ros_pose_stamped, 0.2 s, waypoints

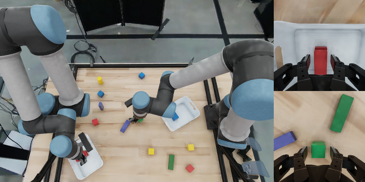R -7 2 33, 1 0 -100, 56 -83 0, 50. L -203 311 48, 0 0 -100, -83 -56 0, 45. Camera -309 15 1029, 43 0 -90, -1 -100 -1
right_pose: {position: {x: -0.0071, y: 0.0016, z: 0.0334}, orientation: {x: 0.956, y: 0.293, z: 0.003, w: 0.001}}
right_gripper: {position: 0.0503}
left_pose: {position: {x: -0.2025, y: 0.3112, z: 0.0482}, orientation: {x: -0.885, y: 0.467, z: -0.001, w: 0.002}}
left_gripper: {position: 0.0447}

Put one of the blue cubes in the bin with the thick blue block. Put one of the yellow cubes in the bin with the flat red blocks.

right_pose: {position: {x: -0.0078, y: 0.0005, z: 0.0321}, orientation: {x: 0.956, y: 0.293, z: 0.003, w: 0.001}}
right_gripper: {position: 0.0505}
left_pose: {position: {x: -0.2015, y: 0.3111, z: 0.0479}, orientation: {x: -0.884, y: 0.467, z: -0.001, w: 0.002}}
left_gripper: {position: 0.0443}
